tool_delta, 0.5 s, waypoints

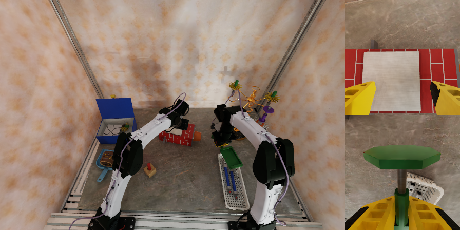R 250 694 436, 0 100 -2, 97 1 26, 14. L 25 683 575, 13 83 55, 97 1 -25, 69. Camera 823, -1 72 69, 100 1 0

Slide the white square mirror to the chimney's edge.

R500500500500500500486 L496505518514500508501
